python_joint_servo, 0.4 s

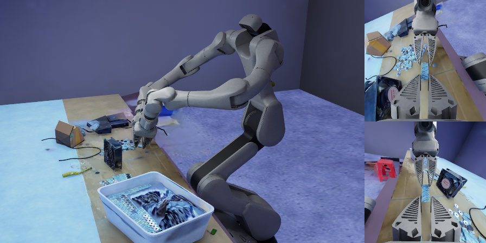R joints -41 -56 -54 -84 30 10 42, 553 -73 56, 32 81 -48, 94 -24 23, 33. L joints 11 40 71 -83 -11 13 -60, 564 -5 73, 7 -57 -82, -94 23 -24, 26. Camera 969 1685 823, -32 -88 -34, -94 34 0
right.servo_j([-0.708, -0.984, -0.935, -1.460, 0.516, 0.175, 0.736])
right.gripper.move(0.033)
left.servo_j([0.188, 0.702, 1.242, -1.456, -0.196, 0.221, -1.052])
left.gripper.move(0.026)

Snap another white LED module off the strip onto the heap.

right.servo_j([-0.711, -0.982, -0.933, -1.452, 0.516, 0.187, 0.737])
right.gripper.move(0.000)
left.servo_j([0.188, 0.702, 1.242, -1.456, -0.196, 0.221, -1.053])
left.gripper.move(0.000)
